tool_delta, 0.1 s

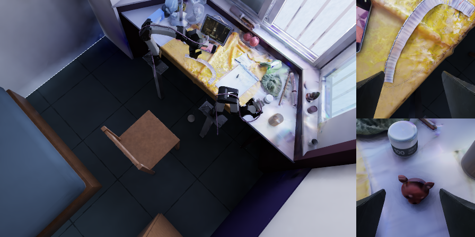R 609 1589 570, 85 30 44, 45 2 -89, 83. L 143 1462 972, 61 79 -5, -8 0 -100, 86. Camera 1650, 0 96 29, 100 0 0

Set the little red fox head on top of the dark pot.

R507497498502503499501 L524497480500511499501
